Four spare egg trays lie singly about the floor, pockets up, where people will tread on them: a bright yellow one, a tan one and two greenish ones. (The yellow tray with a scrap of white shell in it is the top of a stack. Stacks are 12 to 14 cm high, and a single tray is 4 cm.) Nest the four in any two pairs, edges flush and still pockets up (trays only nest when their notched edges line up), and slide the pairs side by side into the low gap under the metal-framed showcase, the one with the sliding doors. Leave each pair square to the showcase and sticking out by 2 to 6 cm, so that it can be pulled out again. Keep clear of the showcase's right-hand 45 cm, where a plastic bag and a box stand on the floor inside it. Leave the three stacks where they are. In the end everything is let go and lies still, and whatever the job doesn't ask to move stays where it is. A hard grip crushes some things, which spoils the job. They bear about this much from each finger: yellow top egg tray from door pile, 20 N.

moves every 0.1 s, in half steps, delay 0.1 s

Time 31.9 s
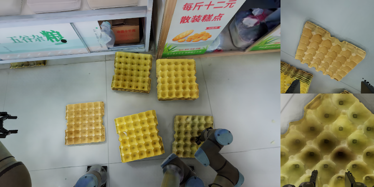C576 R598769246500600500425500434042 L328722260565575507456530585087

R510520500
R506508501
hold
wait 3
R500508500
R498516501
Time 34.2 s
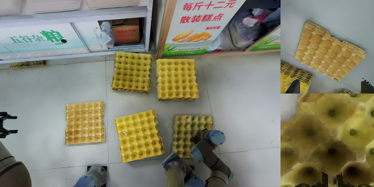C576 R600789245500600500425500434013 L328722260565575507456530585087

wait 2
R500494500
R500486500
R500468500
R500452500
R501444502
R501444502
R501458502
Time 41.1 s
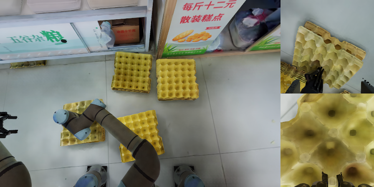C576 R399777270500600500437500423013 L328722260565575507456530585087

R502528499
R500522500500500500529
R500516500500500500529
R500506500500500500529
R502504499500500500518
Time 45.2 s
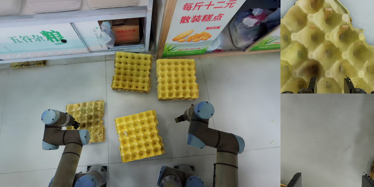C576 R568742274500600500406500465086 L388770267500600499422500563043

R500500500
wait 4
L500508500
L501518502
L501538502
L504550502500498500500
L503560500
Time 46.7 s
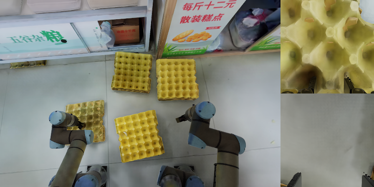C576 R569742274500600500406500465086 L389785268500600500422500562042

L500508500500500500460
L500504500500500500474
L500502500500500500487
L500502500500500500487
L498498501500500500487
L498496501
L490492517
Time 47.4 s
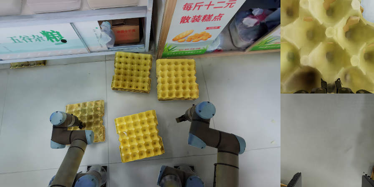C576 R569742274500600500406500465086 L389787268500600500422500562013

L481490536
L465490565
L455494582
L443496603
L439500610
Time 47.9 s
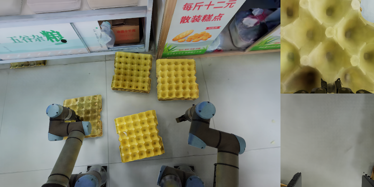C576 R569742274500600500406500465086 L383785280500600500422500562013

L435500616
L437502614
L437502614
L437502614
L434502614
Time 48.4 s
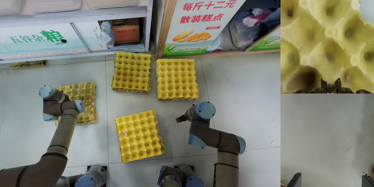C576 R569742274500600500406500465086 L369785306500600500422500562013

L434502614
L436502613
L439502610500502500490
L446502596
L455504582
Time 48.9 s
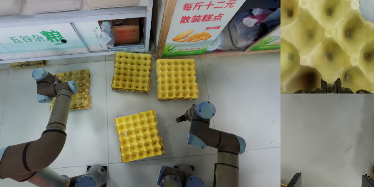C576 R569742274500600500406500465086 L355785332500600500422500563013

L469502552
L480502534
L491502511
L496504505
hold
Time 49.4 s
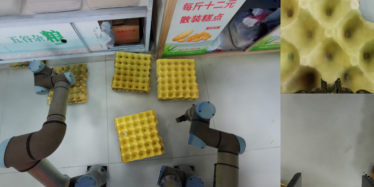C576 R569742274500600500406500465086 L349785341500600500422500563013

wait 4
L499502498
L499500498500500500514
L499498498500500500505
L499494498500500500521
L500488500497500500513
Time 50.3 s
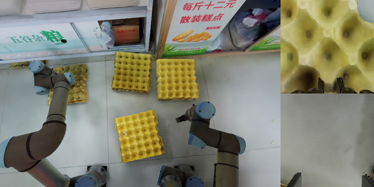C576 R569742274500600500406500465086 L349785341500600500422500563019

L501478492502496499525
L504468482505490496513
L514472451511476492518
L518472433516464491509
L526484402523450488520
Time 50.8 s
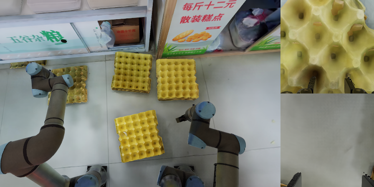C576 R569742274500600500406500465086 L351780334504600505415500553052

L529490390528442487512
L533498378532436489523
L531498379531436492512
L528498391529442496520
L523498405526450499509
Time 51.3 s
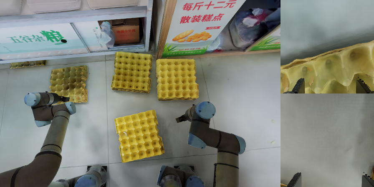C576 R569742274500600500406500465086 L357780310503596528401500512076

L516496434518466502511
L512498455513476501500
L506496484506490501500
L503498493
L500496503
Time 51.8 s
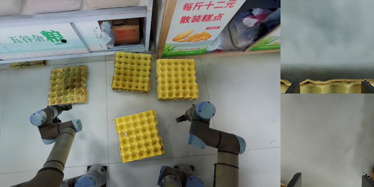C576 R569742274500600500406500465086 L360780297496592538401500490088

L498496501
L500496503
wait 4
L500504500
L500512500
L500534500
L500550500
L500562500
L500562503
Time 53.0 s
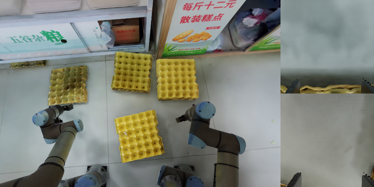C576 R569742274500600500406500465086 L360786298496592539401500490088

L498554511
L498544518
L498526531
L496516540
L495506558
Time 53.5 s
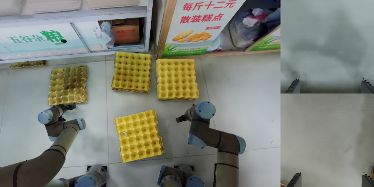C576 R569742274500600500406500465086 L360795302496592539401500490088

L493504569
L492502585
L491502593
L489504601
L489504604
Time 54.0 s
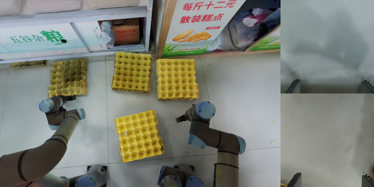C576 R569742274500600500406500465086 L358796320496592539401500490088

L489504604
L490502603
L490502603
L490502603
L489504604
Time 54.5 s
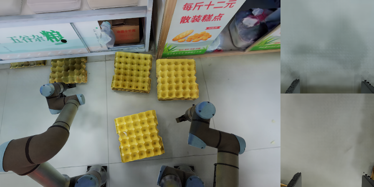C576 R569742274500600500406500465086 L355796344496592539401500490088

L490504603
L490504603
L490504603
L490504599
L491504593
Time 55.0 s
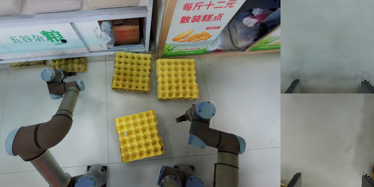C576 R569742274500600500406500465086 L353796370496592539401500490088

L493504576
L494504566
L496504545
L496504535
L498504518
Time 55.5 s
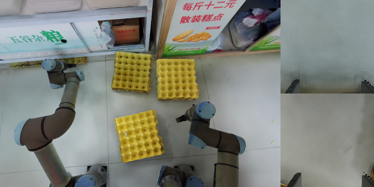C576 R569742274500600500406500465086 L351796384496592539401500490088

L501504514
L501504504
L500504503
L500504500
hold
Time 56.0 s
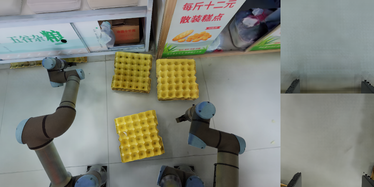C576 R569742274500600500406500465086 L351796386496592539401500490088

L500504500
L499504498
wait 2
L500498490
L502492482
L499472464
L495454452503500500500
L482428437504500499500
L472410434507500500500
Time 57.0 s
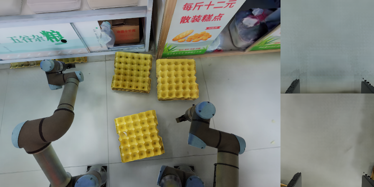C576 R569742274500600500406500465086 L351791379496592539401500490088

L453390438510500500500
L444382442513500501500
L436376445513500501500
L436374442513500501500
L436376442513500501500
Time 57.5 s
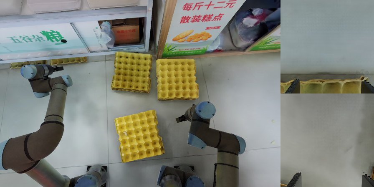C576 R569742274500600500406500465086 L340767365495589546401500490088

L436376442513500501500
L437376444513500501500
L436376445514500502500
L442386450511500502500
L448400456511500502500
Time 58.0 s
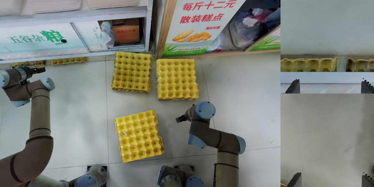C576 R569742274500600500406500465086 L324737351494583556401500490088

L465428469507500500500
L475450479
L489476491
L495488496
L502496499
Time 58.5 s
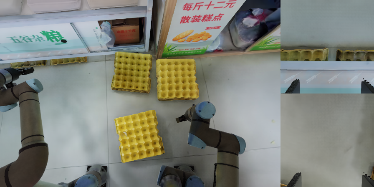C576 R569742274500600500406500465086 L318727347494581558401500489088

L502496499
hold
hold
hold
hold
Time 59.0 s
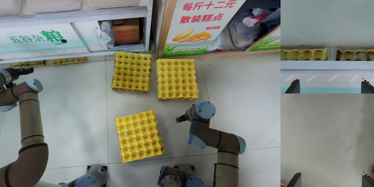C576 R569742274500600500406500465086 L318726347494581558401500489088

hold
hold
hold
hold
hold
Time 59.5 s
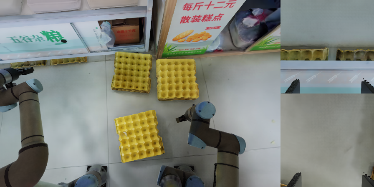C576 R569742274500600500406500465086 L318726347494581558401501490088

hold
hold
hold
hold
hold
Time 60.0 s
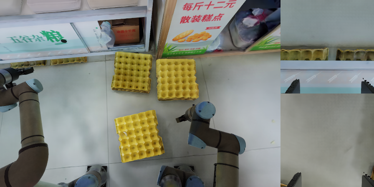C576 R569742274500600500406500465086 L318726347494581558401501490088

done
